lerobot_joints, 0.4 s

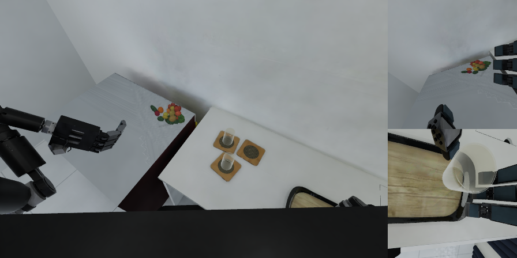R joints 72 -77 -40 -62 115 -76 -66, 78 -827 165, 10 18 -98, 92 36 16, 35, tips -110 -56 137, -120 -123 123, -89 -136 129, -52 -136 120. L joints -91 -60 -151 111 -80 -139 -36, 476 427 432, 90 31 -31, 29 -95 -9, 114, tips -112 41 144, -161 174 130, -136 197 129, -110 216 121. Torso joints 214. Base. Camera 43 -2 1006, 59 -1 -81, -2 -100 0
{"right_j1.pos": 72.0, "right_j2.pos": -76.9, "right_j3.pos": -39.5, "right_j4.pos": -62.1, "right_j5.pos": 115.3, "right_j6.pos": -76.3, "right_j7.pos": -65.5, "right_grip.pos": 30, "right_thumb_x.pos": -110.2, "right_thumb_y.pos": -55.8, "right_thumb_z.pos": 137.3, "right_index_x.pos": -119.6, "right_index_y.pos": -122.9, "right_index_z.pos": 123.1, "right_middle_x.pos": -89.1, "right_middle_y.pos": -135.8, "right_middle_z.pos": 129.1, "right_ring_x.pos": -52.2, "right_ring_y.pos": -135.9, "right_ring_z.pos": 120.3, "left_j1.pos": -90.9, "left_j2.pos": -60.3, "left_j3.pos": -151.1, "left_j4.pos": 111.1, "left_j5.pos": -80.2, "left_j6.pos": -138.5, "left_j7.pos": -36.1, "left_grip.pos": 100, "left_thumb_x.pos": -111.6, "left_thumb_y.pos": 41.2, "left_thumb_z.pos": 144.2, "left_index_x.pos": -160.7, "left_index_y.pos": 174.1, "left_index_z.pos": 130.1, "left_middle_x.pos": -136.1, "left_middle_y.pos": 197.0, "left_middle_z.pos": 129.5, "left_ring_x.pos": -109.7, "left_ring_y.pos": 216.0, "left_ring_z.pos": 121.1, "t1.pos": 213.6, "forward.pos": 0.0, "left.pos": 0.0, "turn_left.pos": 0.0}

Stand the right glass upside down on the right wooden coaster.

{"right_j1.pos": 70.6, "right_j2.pos": -77.8, "right_j3.pos": -38.8, "right_j4.pos": -68.1, "right_j5.pos": 116.4, "right_j6.pos": -77.7, "right_j7.pos": -69.8, "right_grip.pos": 29, "right_thumb_x.pos": -110.2, "right_thumb_y.pos": -55.8, "right_thumb_z.pos": 137.3, "right_index_x.pos": -119.6, "right_index_y.pos": -123.0, "right_index_z.pos": 123.4, "right_middle_x.pos": -89.1, "right_middle_y.pos": -135.7, "right_middle_z.pos": 129.3, "right_ring_x.pos": -52.2, "right_ring_y.pos": -135.9, "right_ring_z.pos": 120.3, "left_j1.pos": -90.9, "left_j2.pos": -60.3, "left_j3.pos": -151.1, "left_j4.pos": 111.1, "left_j5.pos": -80.2, "left_j6.pos": -138.5, "left_j7.pos": -36.1, "left_grip.pos": 100, "left_thumb_x.pos": -111.7, "left_thumb_y.pos": 41.4, "left_thumb_z.pos": 144.1, "left_index_x.pos": -160.6, "left_index_y.pos": 174.0, "left_index_z.pos": 130.1, "left_middle_x.pos": -136.1, "left_middle_y.pos": 197.0, "left_middle_z.pos": 129.5, "left_ring_x.pos": -109.6, "left_ring_y.pos": 215.9, "left_ring_z.pos": 121.2, "t1.pos": 213.6, "forward.pos": 0.0, "left.pos": 0.0, "turn_left.pos": 0.0}
